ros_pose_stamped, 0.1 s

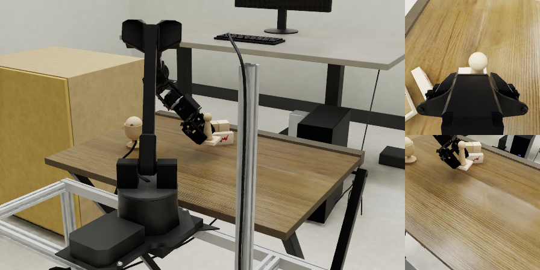R 338 103 52, 14 -72 -68, -98 -19 -1, 45. Camera -605 -507 449, 79 52 -33, 55 -84 0
pose: {position: {x: 0.3380, y: 0.1029, z: 0.0524}, orientation: {x: 0.706, y: -0.584, z: 0.312, w: 0.254}}
gripper: {position: 0.0451}

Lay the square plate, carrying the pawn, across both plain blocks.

pose: {position: {x: 0.3373, y: 0.1062, z: 0.0555}, orientation: {x: 0.704, y: -0.587, z: 0.309, w: 0.254}}
gripper: {position: 0.0344}
